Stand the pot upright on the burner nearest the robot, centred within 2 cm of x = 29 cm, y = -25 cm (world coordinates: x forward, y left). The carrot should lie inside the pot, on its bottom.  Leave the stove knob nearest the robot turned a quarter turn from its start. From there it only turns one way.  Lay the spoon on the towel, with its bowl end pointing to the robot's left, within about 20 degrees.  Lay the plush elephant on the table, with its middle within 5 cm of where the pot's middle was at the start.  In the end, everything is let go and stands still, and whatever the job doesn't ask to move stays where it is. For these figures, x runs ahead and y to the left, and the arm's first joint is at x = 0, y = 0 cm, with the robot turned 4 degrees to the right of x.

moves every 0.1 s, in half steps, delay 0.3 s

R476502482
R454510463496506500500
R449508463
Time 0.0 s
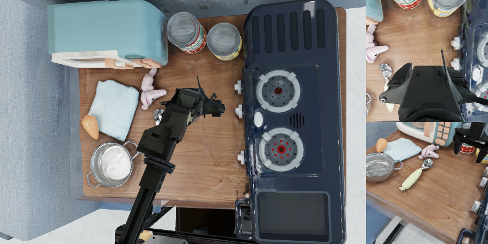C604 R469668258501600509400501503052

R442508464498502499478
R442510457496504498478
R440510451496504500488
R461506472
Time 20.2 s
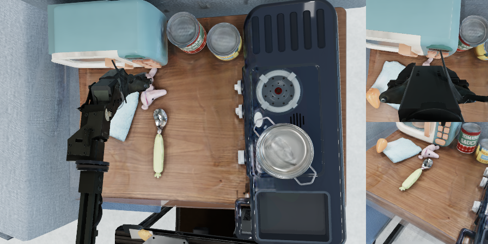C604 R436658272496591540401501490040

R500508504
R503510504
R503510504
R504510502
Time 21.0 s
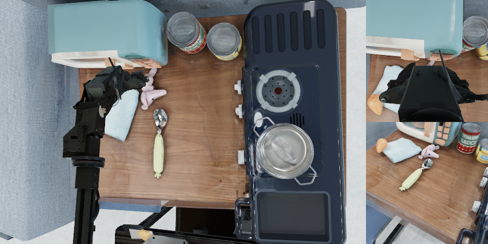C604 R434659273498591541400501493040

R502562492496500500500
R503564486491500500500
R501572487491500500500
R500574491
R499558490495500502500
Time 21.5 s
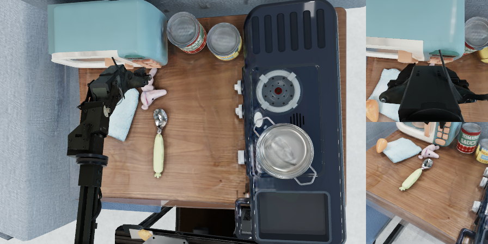C604 R435664274499590543400502493040

R500550488
R499548493
R500544491
R500538491
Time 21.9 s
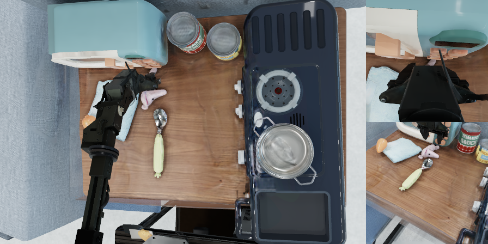C604 R435675274499591542400502494040

R499528493
R499522493
R498514492497500501460
R498510492497500501460
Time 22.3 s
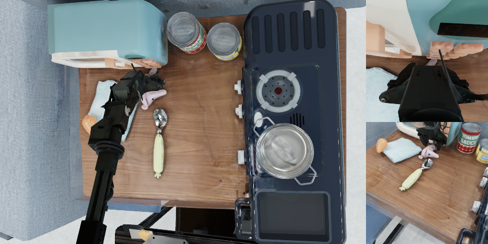C604 R435682274499591542400502494040

R498508492497500501475
R499506493497500501485
R499506493497500501485
R499506493497500501485
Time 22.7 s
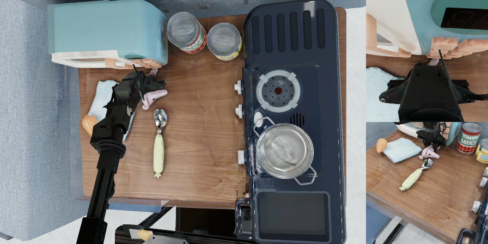C604 R435683274499591542400502494016

R497476501502500501490
R497448510507500504490
R506422510506502501490
R517404507505504498490
R515392510508502498490
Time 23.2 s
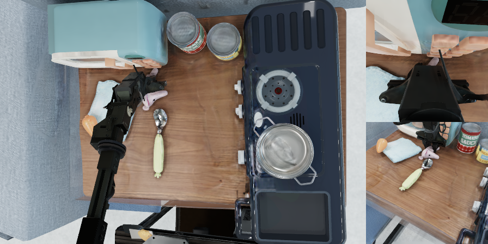C604 R435684273499591540400502494016

R511390508508502498490
R508390507507502499490
R508392507507502499490
R509394505507502499490
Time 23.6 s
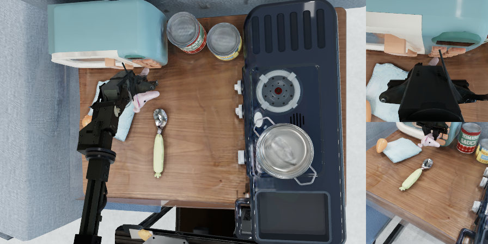C604 R434670272498592539400501493016

R510396503507502499490
R510430503507502499490
R511466504507502499490
R511484501
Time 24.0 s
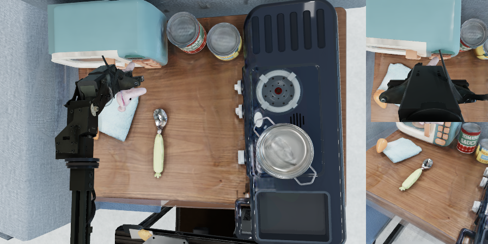C604 R434652272498592539400501492016

R512488500
R511488501
R511486501
R511490501
R509492500
R504494500
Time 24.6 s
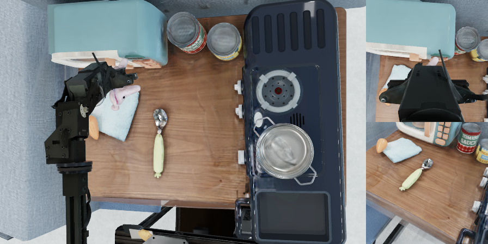C604 R434647273498591541400501492016

R502496501
hold
hold
hold
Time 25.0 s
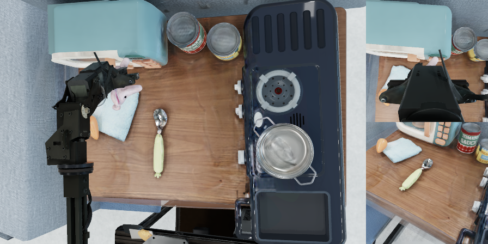C604 R435646273498591542400501493016

R485514478
R469530456498498499490
R463530450
R460538448497494501490
R457542445497494501490
R461544442
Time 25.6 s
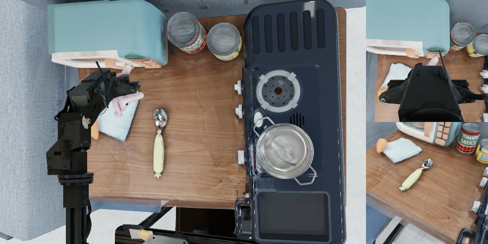C604 R435647268500591542400502496016

R461546442
R461546442
R461546442
R462544440
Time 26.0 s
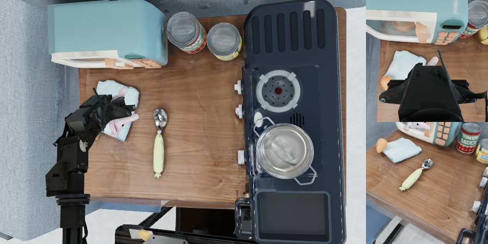C604 R429655259499591541400501495016

R462546440
R464546441
R462548440498494499490
R461548438498494499490
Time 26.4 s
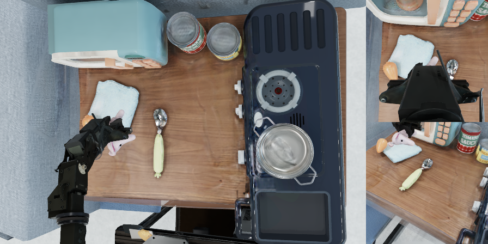C604 R424663249499591542400501496015

R464542441497492501490
R470542451497492501490
R479540463496494498490
R483538468495494497490
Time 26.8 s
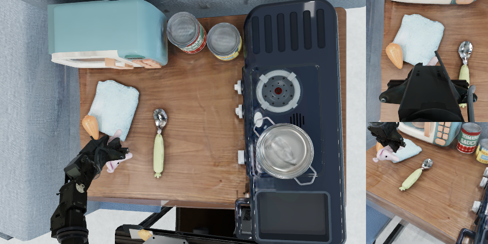C604 R419672238499591542400501496015

R485532473494496499490
R489528478496496500490
R493530485496496498490
R494530485495496497490
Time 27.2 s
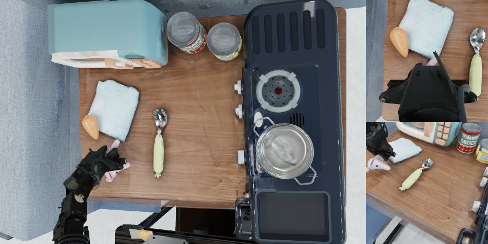C604 R416677233499591542400501495015

R494528485494496499490
R496528486
R495528488
R497524489
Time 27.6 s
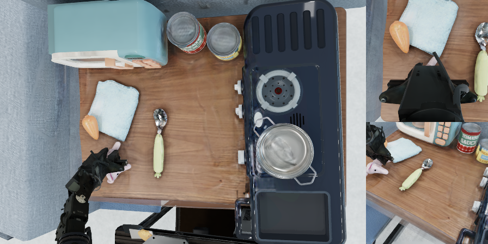C604 R415680232498591542400501494015

R498518487496498498528
R498514487496498498528
R495512488496496498521
R495512488
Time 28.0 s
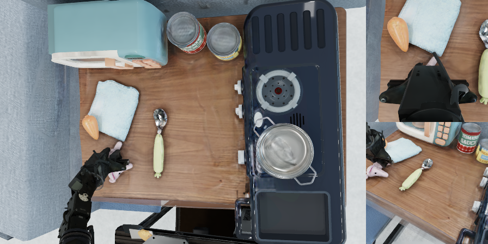C604 R415682232498591542400501494018

R495512488
R498508492
R497504496
hold
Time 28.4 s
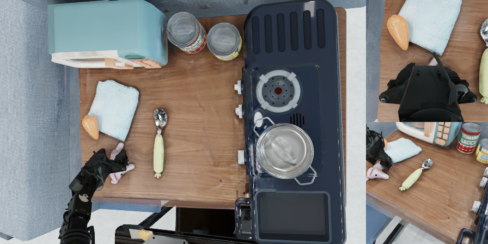C604 R415683232498591542400501494041

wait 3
R502462508501504503500
R502422517504506505500
R494432524500492504509
R484452533494478503508
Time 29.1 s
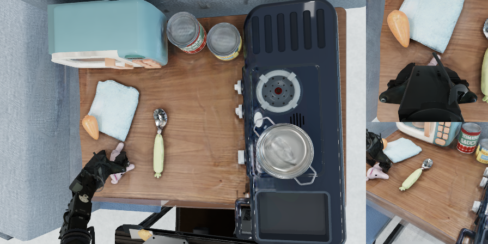C604 R414684230499592540400502493041

R488476530487476499500
R488482534487474499500
R489490533485474499500
R488492534486472497500
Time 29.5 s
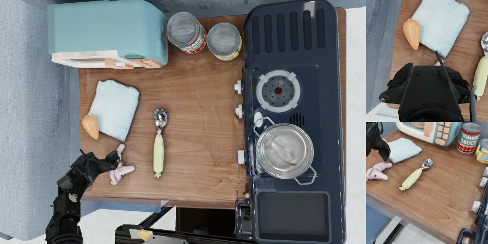C604 R411675232494594535402502479049

R488490534484472496500
R486492533484472496500
R482492533487472495500
R479492530488470493500
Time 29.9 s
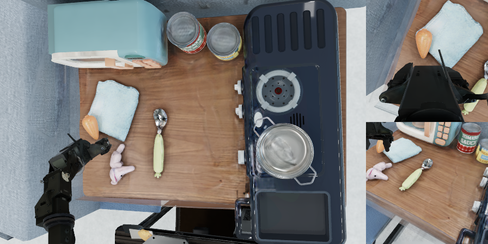C604 R407673238492597522410502456049

R487494520493482496500
R488496518493484496500
R488494518492478493500
R488494521494478494500
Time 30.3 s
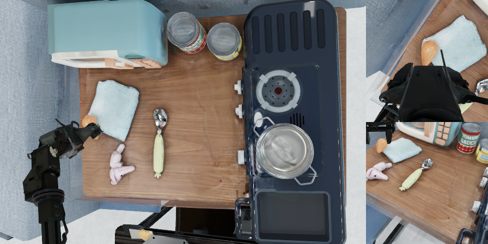C604 R403673243494599512421503439049

R491496513496488498500
R491496513498490499500
R491496513496486495500
R490498515496484495500
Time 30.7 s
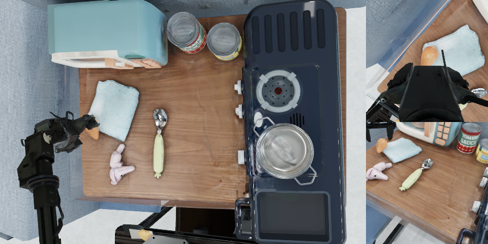C604 R401673246497600506429502430049

R489500517496482495500
R492498511497486496500
R494496506501494498500
R496496503
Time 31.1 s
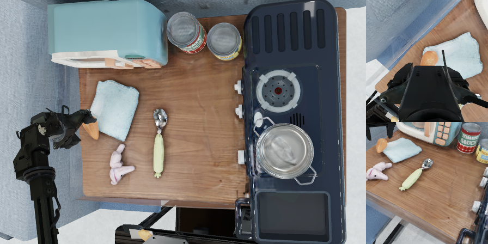C604 R399673248499600502436501424049

R497494505
R498494504
R498494504
R498494504
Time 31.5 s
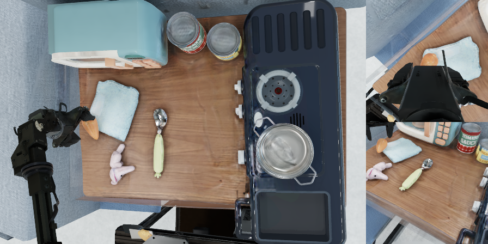C604 R399673249501600501439502421049

R499496502
hold
hold
hold
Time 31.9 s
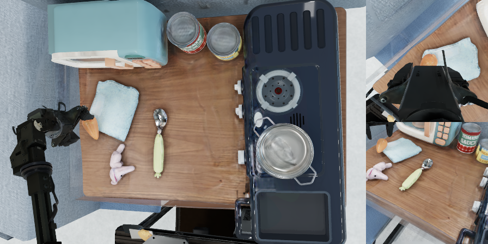C604 R398673249501600502439502421049

R502528496498500499500
R506558494
R504560493
R506550489495500497500
R504534493
R504526493
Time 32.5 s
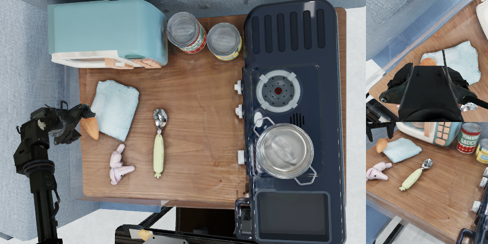C604 R398677250500600503439503421049

R503516495498500499460
R503510495498500499460
R502508496498500499464
R502508496498500499469
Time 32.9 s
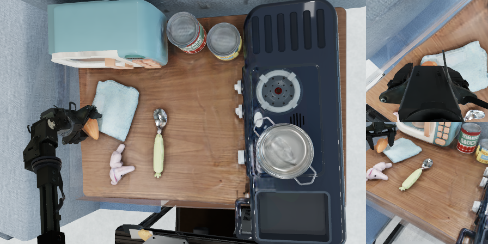C604 R398682250501600502439502421043

R503506495498500499469
R503506495498500499469
R499480502502500501490
R495454509505500503490
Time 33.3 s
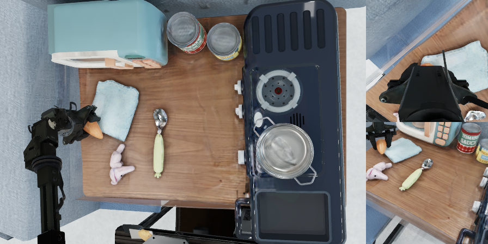C604 R398683250501600502439502421032

R493438508505500503490
R496434503
R496450507507500504490
R496474507505500503490
R497484505
R498486504
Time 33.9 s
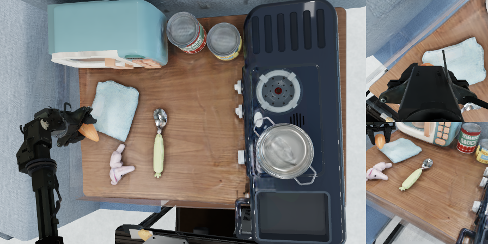C604 R399677249501600500439501421032

R498488504
R498488504
R498490504
R499494502
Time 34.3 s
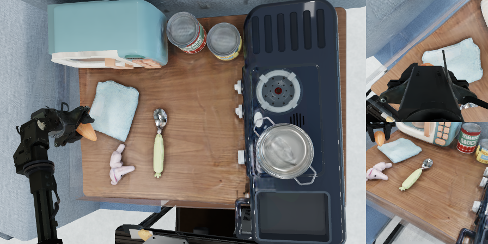C604 R398675249501600501439501421032

hold
hold
hold
hold
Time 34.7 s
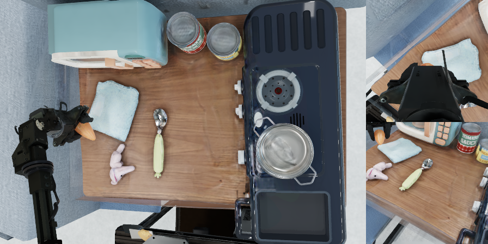C604 R398674249501600502439502421032

R529498497
R560496494498502499490
R569494495498506499490
R584496496498510499490
R587492495498508499490
R588488493500506500490
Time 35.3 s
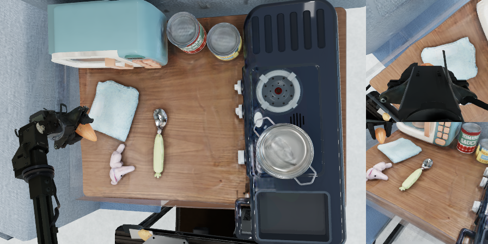C604 R401672248500600503442502418032

R561494497500508500490
R560496494498510499490
R571494491497506501490
R580492487496506503490
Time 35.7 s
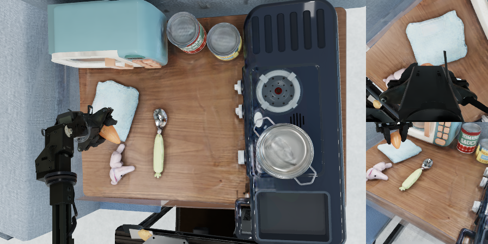C604 R416670248501600502441503419032

R585490490499510502490
R588490489497510501490
R588490489497508501490
R586488492500508500490
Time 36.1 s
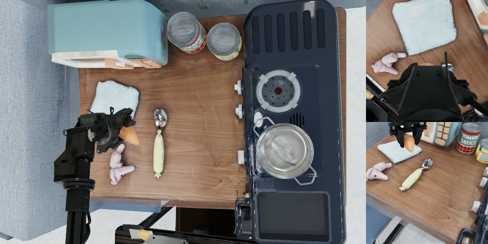C604 R427668247501600503442503419032

R585486494502508501490
R583484498502508501490
R561490497502510501490
R561494497499508502490
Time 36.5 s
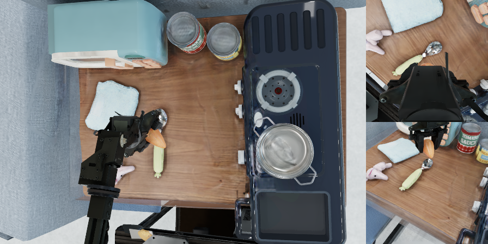C604 R442665246502600503442503418032

R572496494
R584498492497508501490
R558504493496510503490
R557502492498510504490
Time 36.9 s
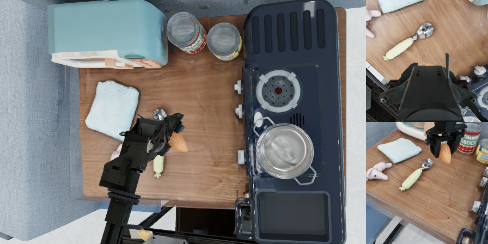C604 R454663245502600503442504418032

R568498492
R583494491499506502490
R559500491499508502490
R558502491499510502490
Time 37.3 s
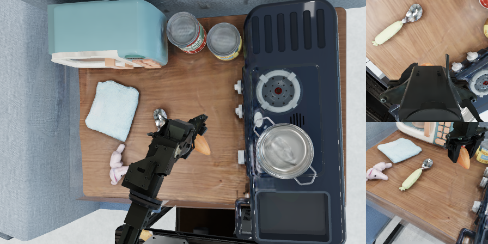C604 R465661244503600502442503419032

R568500492
R581498490498506504490
R559504489498508504490
R559508489499508502490
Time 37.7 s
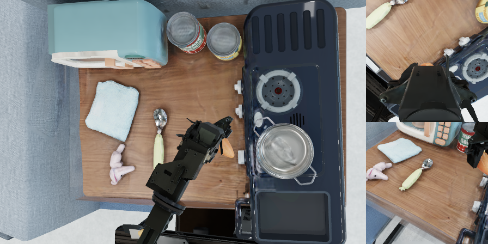C604 R476659243503600503442504419032

R569508490
R582510488498506504490
R558512486498508504490
R550520488498508504490
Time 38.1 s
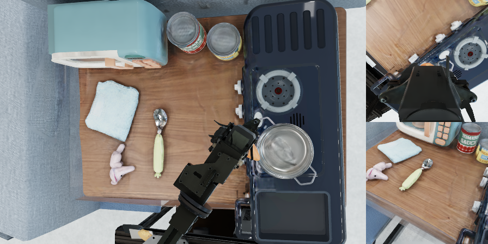C604 R487658243504600503442504419032

R550524491
R538540489498504504490
R519552486497506505490
R507550488497504505490
